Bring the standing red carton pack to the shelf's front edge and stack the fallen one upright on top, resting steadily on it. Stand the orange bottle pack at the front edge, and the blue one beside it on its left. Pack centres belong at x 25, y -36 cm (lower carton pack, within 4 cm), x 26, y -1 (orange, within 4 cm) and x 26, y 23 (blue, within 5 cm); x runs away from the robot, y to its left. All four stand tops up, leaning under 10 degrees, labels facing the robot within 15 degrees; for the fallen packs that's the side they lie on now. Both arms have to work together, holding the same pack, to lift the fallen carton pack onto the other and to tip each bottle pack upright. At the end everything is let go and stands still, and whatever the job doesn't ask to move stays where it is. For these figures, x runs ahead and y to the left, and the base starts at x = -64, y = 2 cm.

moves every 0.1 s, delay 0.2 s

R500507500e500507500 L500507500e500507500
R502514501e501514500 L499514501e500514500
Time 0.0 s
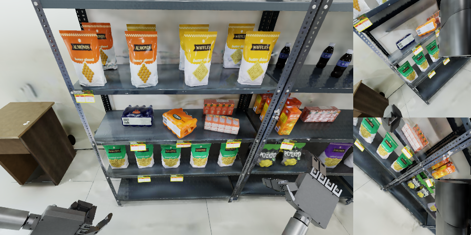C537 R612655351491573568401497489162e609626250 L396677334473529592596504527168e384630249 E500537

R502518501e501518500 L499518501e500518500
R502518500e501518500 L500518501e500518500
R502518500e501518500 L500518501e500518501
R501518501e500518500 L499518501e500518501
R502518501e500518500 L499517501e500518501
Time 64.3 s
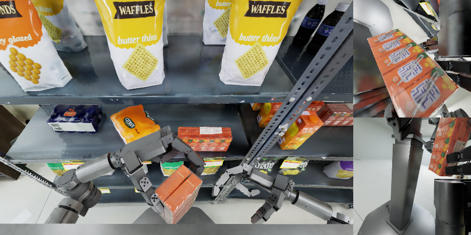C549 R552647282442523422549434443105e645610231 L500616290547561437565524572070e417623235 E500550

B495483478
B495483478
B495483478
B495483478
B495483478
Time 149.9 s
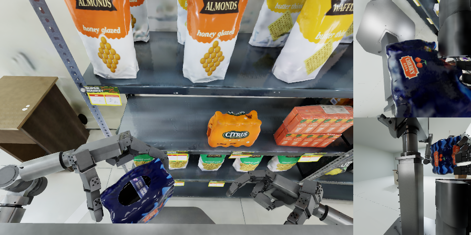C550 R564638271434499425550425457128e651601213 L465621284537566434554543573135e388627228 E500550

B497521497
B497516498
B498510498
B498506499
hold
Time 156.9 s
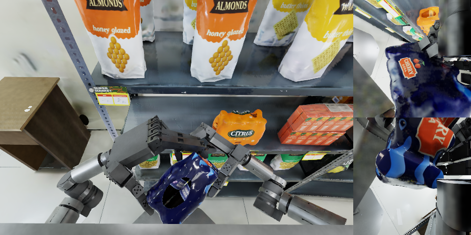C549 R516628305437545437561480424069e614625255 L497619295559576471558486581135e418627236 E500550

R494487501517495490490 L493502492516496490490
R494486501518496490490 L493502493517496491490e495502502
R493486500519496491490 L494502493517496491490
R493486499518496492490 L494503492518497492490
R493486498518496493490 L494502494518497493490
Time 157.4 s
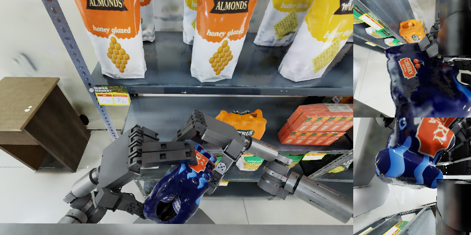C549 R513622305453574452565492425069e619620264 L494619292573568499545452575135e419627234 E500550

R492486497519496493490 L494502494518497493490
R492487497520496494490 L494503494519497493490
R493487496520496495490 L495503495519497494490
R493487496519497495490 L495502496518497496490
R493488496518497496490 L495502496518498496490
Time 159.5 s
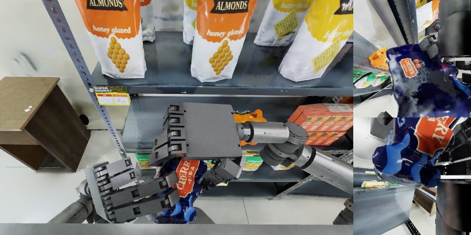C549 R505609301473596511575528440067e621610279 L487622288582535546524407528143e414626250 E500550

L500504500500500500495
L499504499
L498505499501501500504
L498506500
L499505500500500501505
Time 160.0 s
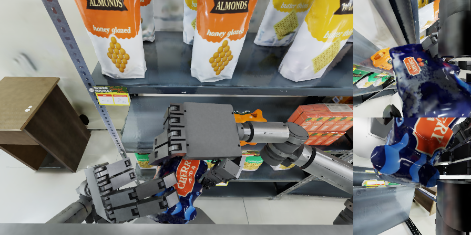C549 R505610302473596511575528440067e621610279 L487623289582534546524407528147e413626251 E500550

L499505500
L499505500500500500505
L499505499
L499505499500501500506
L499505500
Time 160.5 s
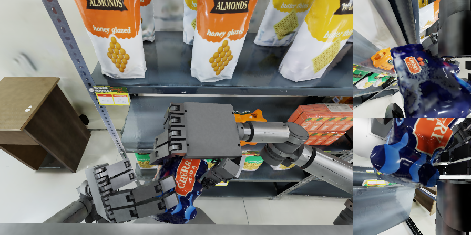C549 R506610302474596512575528440067e621610279 L487625289582534546523407527157e413626253 E500550

L496505501
L494506502
L492505502
L490503502
L482498503
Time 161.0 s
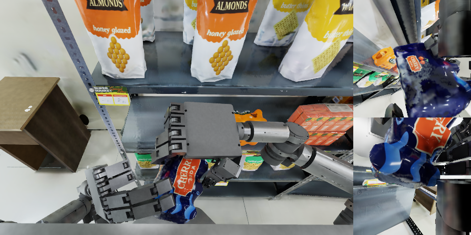C549 R506610302474596512575528440068e621610279 L485627289583534545524407527162e412625256 E500550

L475494505
L472491506
L472490505
L478492503
L483493503
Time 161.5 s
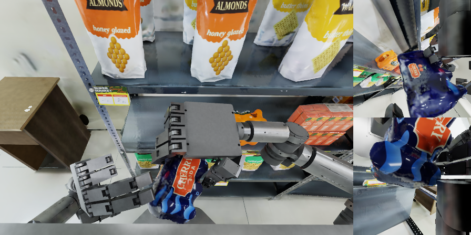C549 R506610302474596512575528440068e621610279 L473624292583534545524407527162e407626255 E500550

L492497501
L498500500
hold
hold
R501506505498505500490
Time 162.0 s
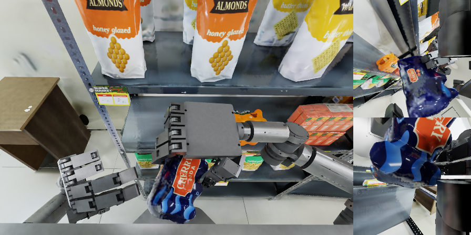C549 R506610302474596512575528440068e621611278 L467621293583534545524406526162e405627254 E500550

R502511510497510500490
R504517515495515499490
R505520519493519498490
R505522520493520498490
R505522519493520499490
R505523517493520499490
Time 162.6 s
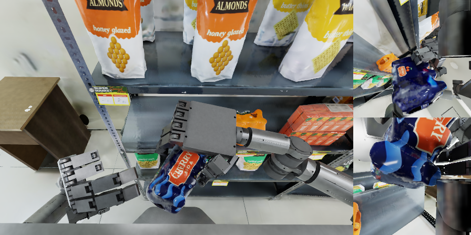C549 R507618310479597511557521420068e623615271 L467621293583534545524407527162e405627254 E500550

R505523518493520498490
R504522518493520498490
R503521517493520499490
R503521516493520499490
R503521517493520499490
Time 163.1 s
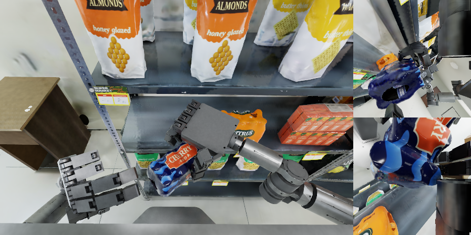C549 R511630322486599506522509403068e619622261 L467621293583534545524407527162e405627254 E500550

R504518523493520499490
R504515528493521499490
R503509536493520499490
R503505543493520499490e470491523
R503500548495518499490e472486531
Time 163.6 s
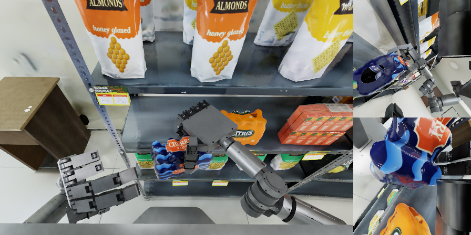C549 R514640335490599497483496402068e605625256 L467621293583534545524407527162e405627254 E500550

R502498549496516499490
R502498544497512500490
R501499538498507500490
R500500532499503500490e496482527
R500501526e501483524
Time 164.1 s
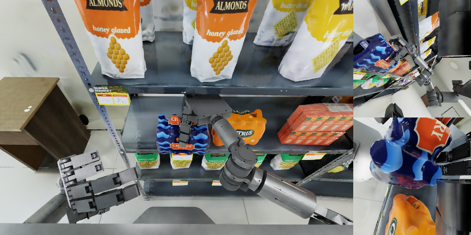C549 R517641358491599491455488411068e592618269 L467621293583534545524407527162e405627254 E500550

R502501523
R501501519
R500503513
R500505508
R500508504
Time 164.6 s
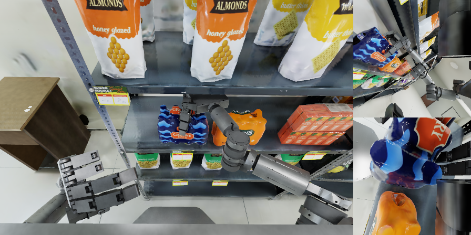C549 R517642371490599491453488412068e591611278 L467621293583534545524407527162e405627254 E500550

R500508502e504495506
R500505501e504496506
R501501501
hold
hold
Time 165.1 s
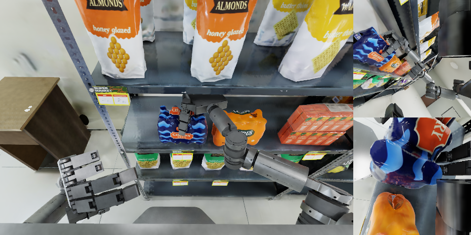C549 R517645372490599491454488412068e592610280 L467621293583534545524407527162e405627254 E500550

R499503500
R499506501
R500507501
R500507501
R500507500
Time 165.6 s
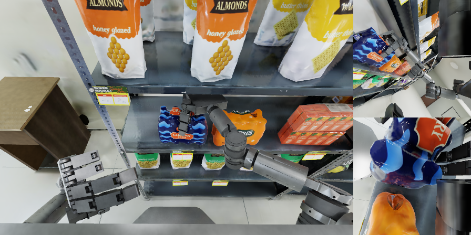C549 R517647373490599491453488412068e591610280 L467621293583534545524407527162e405627254 E500550

R501507500
R503507500
R504507499
R505507499e506498504
R504506500e506497504
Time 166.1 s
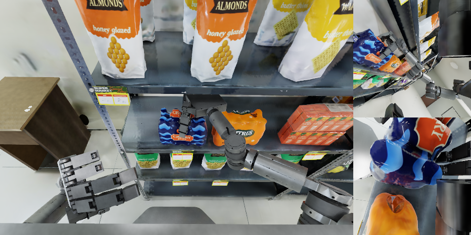C549 R518650373490599491454488412068e592610279 L467621293583534545524407527162e405627254 E500550

R505503499
R503501495
R502501494500501500504
R501500494
R501500494500500500509
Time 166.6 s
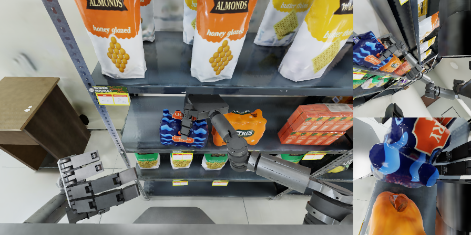C549 R519652371490599492454488412070e595611280 L467621293583534545524407527162e405627254 E500550

R502501493
R502501493500500499514
R502501493
R502501494
R502501493e507501500
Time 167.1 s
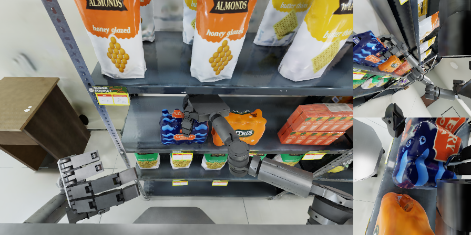C549 R519651368489599492453488412091e596612278 L467621293583534545524407527162e405627254 E500550

R502501493500500500507e507501500
R502501493500500499507
R503501493500500499514
R503501493500499500511
R502501496500500500540
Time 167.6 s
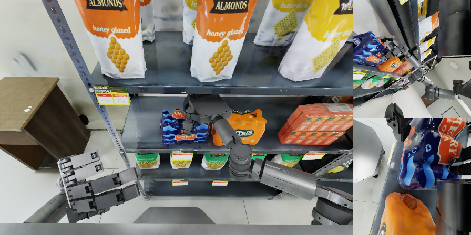C549 R520650365488599492453488413104e599613277 L467621293583534545524407527162e405627254 E500550

R501502499500500499540
R500501500500500499521
R501501500500500499506
hold
R501502500
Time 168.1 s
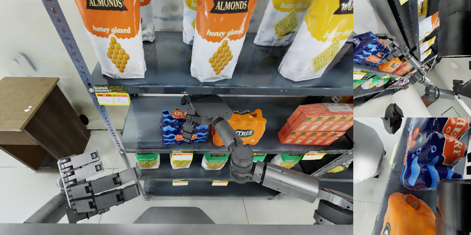C549 R520650363488599492453487412155e600614276 L467621293583534545524407527162e405627254 E500550

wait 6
R501497499504500500500
R500494499507500501500
R500491498511500501500
R501489498515500501500
R502488490517500501506
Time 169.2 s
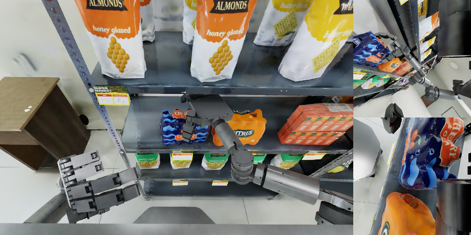C549 R520648363487599500453494412156e601615275 L467621293583534545524407527162e405627254 E500550

R504487483518500501506
R504492468512500501500
R506498457507500500500
R505500452503500501500
R506502452501500500500
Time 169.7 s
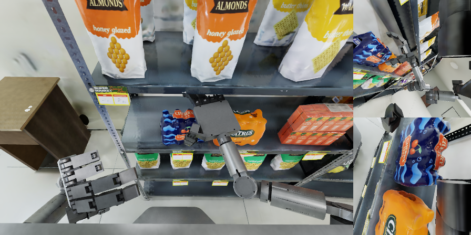C549 R522641353485595526453517413162e606619268 L467621293583534545524407527162e405627254 E500550

R506502452
R506502453501500501500
R506503454
R506504453
R510503457
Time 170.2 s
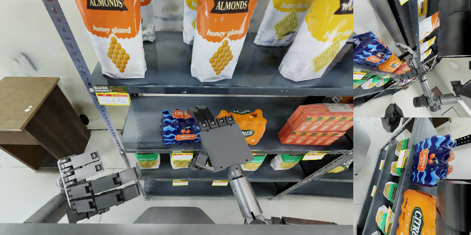C549 R525641328484594530453519414162e613625254 L467621293583534545524407527162e405627254 E500550

R515502462
R517502470
R517502477
R513502482
R510502486
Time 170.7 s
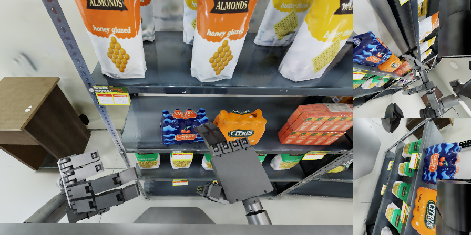C549 R532641309484594530453519414162e619626243 L467621293583534545524407527162e405627254 E500550

R506501493
R502500498
hold
hold
hold
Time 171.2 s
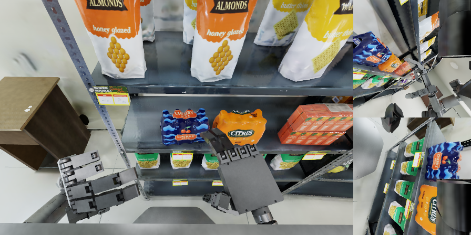C549 R535642304484594530453519414162e623626240 L467621293583534545524407527162e405627254 E500550

hold
hold
hold
hold
hold
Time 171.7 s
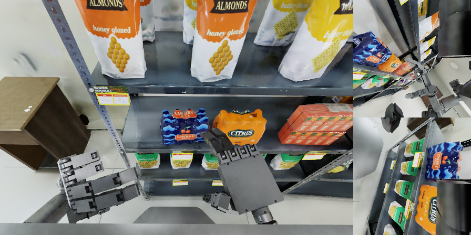C549 R535642304484594530453519414162e623626240 L467621293583534545524407527162e405627254 E500550

hold
hold
hold
hold
hold
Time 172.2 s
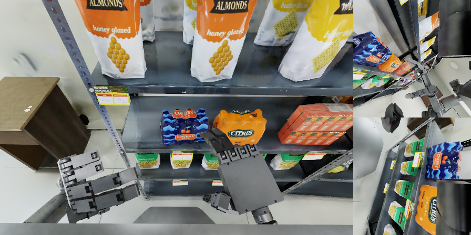C549 R535642304484594530453519414162e623626240 L467621293583534545524407527162e405627254 E500550

done
